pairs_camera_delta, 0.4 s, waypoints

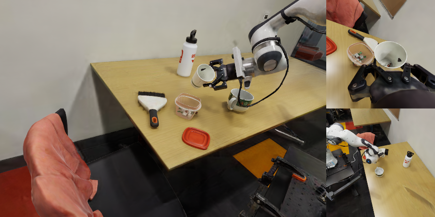R 186 -144 959, -93 16 32, -5 -94 32, 78. Camera 544, 16 -82 -55

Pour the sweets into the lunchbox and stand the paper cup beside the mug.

position x=+136 y=+27 z=-22 rotation rx=-18.7 ry=+6.4 rz=+2.9
